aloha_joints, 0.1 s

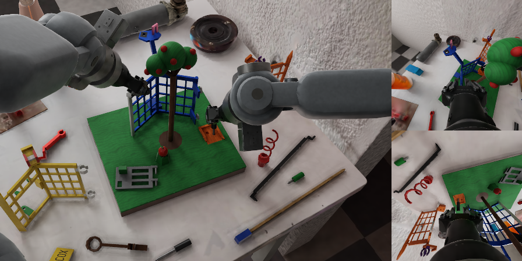R joints 1 54 -64 96 -54 6 -66, 567 -139 69, 50 -4 -86, 19 98 7, 28. L joints 142 68 -69 -72 -104 19 20, 640 15 159, 29 -49 -82, -85 -52 1, 24. Camera 66 184 845, 51 -28 -81, -38 -92 8
[2.473, 1.194, -1.211, -1.259, -1.811, 0.335, 0.357, 0.24, 0.023, 0.945, -1.110, 1.677, -0.939, 0.104, -1.155, 0.28]

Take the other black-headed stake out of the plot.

[2.473, 1.194, -1.211, -1.259, -1.811, 0.335, 0.357, 0.24, 0.027, 0.950, -1.129, 1.666, -0.937, 0.100, -1.142, 0.25]
